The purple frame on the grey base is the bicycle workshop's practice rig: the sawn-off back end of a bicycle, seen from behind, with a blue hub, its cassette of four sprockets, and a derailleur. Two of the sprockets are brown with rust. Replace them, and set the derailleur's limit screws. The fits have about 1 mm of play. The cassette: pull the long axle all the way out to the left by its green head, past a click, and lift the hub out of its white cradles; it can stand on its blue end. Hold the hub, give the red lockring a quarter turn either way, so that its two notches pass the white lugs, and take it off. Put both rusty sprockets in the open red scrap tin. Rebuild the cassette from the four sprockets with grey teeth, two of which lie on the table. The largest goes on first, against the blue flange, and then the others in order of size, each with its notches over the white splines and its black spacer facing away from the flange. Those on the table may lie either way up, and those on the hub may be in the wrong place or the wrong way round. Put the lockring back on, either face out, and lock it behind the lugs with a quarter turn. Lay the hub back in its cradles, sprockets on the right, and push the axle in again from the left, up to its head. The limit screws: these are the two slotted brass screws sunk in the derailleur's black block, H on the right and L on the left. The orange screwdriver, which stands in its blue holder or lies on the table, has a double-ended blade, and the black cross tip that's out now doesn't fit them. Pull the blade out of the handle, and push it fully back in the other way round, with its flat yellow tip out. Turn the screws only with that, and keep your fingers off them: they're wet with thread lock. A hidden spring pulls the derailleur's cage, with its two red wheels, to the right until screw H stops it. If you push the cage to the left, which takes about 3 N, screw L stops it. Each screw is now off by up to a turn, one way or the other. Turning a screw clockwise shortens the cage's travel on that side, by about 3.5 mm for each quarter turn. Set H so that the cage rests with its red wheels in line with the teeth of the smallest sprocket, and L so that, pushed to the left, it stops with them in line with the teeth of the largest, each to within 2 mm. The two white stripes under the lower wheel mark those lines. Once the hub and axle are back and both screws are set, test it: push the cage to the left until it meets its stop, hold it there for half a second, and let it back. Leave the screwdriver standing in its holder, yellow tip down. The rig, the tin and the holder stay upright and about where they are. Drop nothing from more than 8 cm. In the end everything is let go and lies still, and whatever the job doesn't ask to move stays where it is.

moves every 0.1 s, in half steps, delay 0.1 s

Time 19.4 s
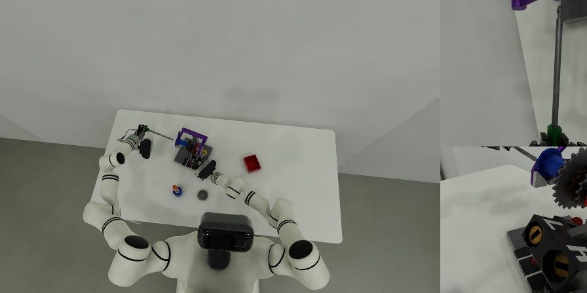C569 R475818345444566550567500574000e561744275 L411789385512564576476576440016e407729271

R516520495496502494500
R516520495496502494500
R518518495496502494500
R518516495498502494500
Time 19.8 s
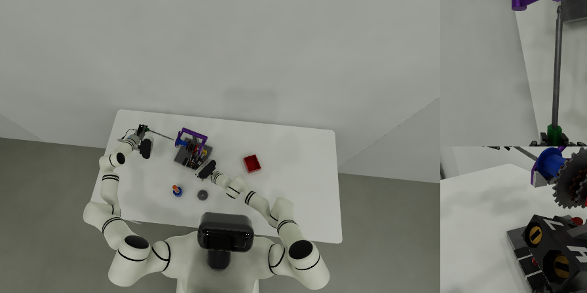C569 R475818345444566550567500575000e561744275 L411789385512564576476576440016e407729271

R518518495498502494500
R516520497496502496500
R516520497496504496500
R516518495496502494500
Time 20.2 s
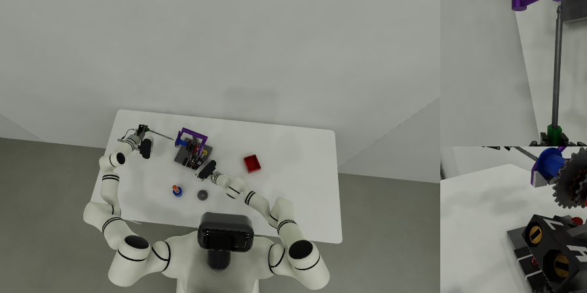C569 R475818345444566550567500574000e561744275 L411789385512564576476576440016e407729271

R518516495496502494500
R518516495496502494500
R518518495498502496500
R516520497
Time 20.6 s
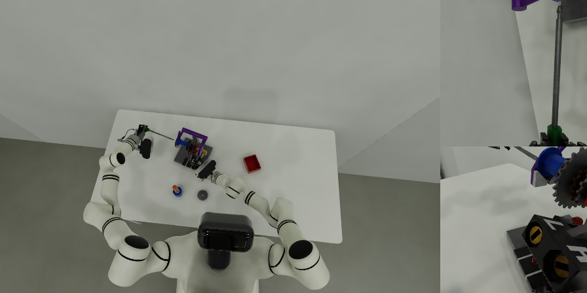C569 R475818345444566550567500574000e561744275 L411789385512564576476576440016e407729271

R516522497496502494500
R516520495496502494500
R518520493496502494500
R518518493496502494500
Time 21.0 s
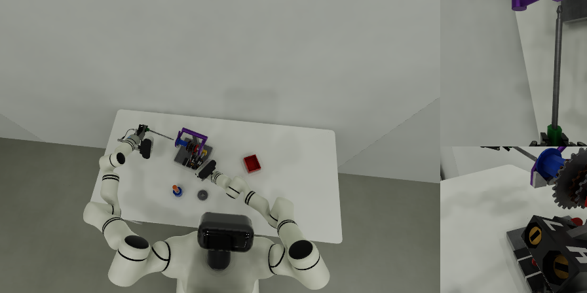C569 R475818345444566550567500574000e561744275 L411789385512564576476576440016e407729271

R518520495496502494500
R518522495496502494500
R518520495496502494500
R518518495496502494500
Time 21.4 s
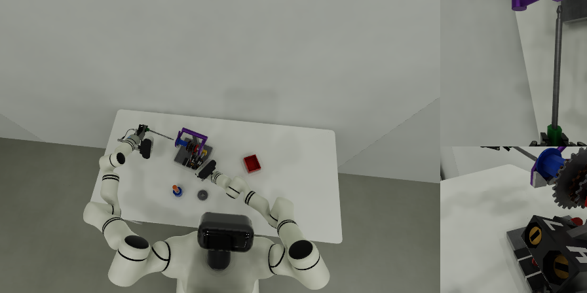C569 R475818345444566550567500574000e561744275 L411789385512564576476576440016e407729271

R518516495496502494500
R520510493498502494500 L491506484494500502490
R520502493498502494500 L482512471488502507490
R529482484 L458526440477504513490
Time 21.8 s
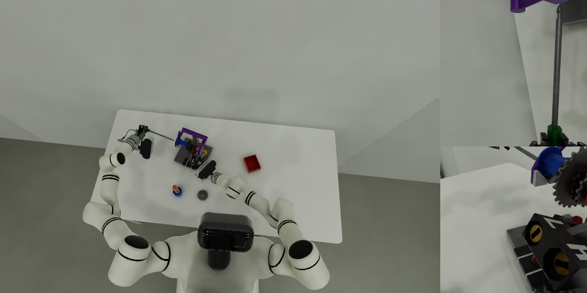C569 R476818344445567550567500574000e564744274 L411791382511567574475574437016e405728270

R537460478 L443538417469504518490
R554450467486500497500e575478524 L434544402463506522490
R570450458471500492500e581452549 L438546397459506522490
R584452461455498485540 L475540409461506520490
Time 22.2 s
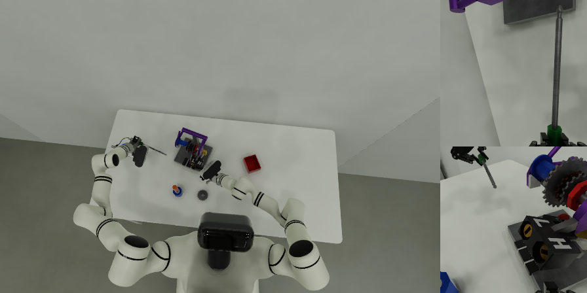C569 R486809337448574542567506574000e573740278 L400800364504584554464551422016e402724269

R584454459441498483540 L516536423463506520490
R588450465435500482540 L569532442469508518490
R586450463433500482521 L597530452471508518490
R588448463447508479508 L620532457471510516490
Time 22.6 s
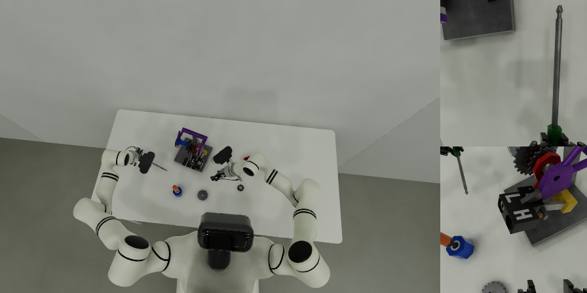C569 R504801327459591502569530566047e580724291 L410807349493595531456525414016e405723274

R592448459459514476500 L620530459471508516490
R602450454484522469500 L612534463473508512490
R610446456504532464500 L598536466477508511490
R610452454516528461500 L565540476484504507490
